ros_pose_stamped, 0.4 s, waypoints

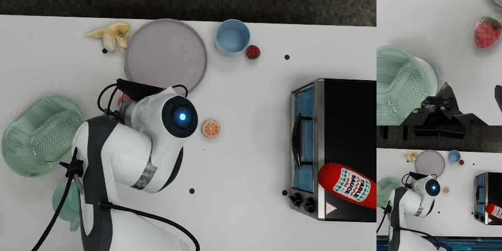R 539 219 157, 8 45 -89, -16 -88 -45, 50. Camera 450 51 1013, 9 -3 -100, 2 -100 3
pose: {position: {x: 0.5390, y: 0.2191, z: 0.1565}, orientation: {x: -0.968, y: 0.086, z: -0.019, w: 0.233}}
gripper: {position: 0.0496}

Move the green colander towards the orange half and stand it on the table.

pose: {position: {x: 0.5124, y: 0.2981, z: 0.1258}, orientation: {x: -0.968, y: 0.086, z: -0.019, w: 0.233}}
gripper: {position: 0.0501}
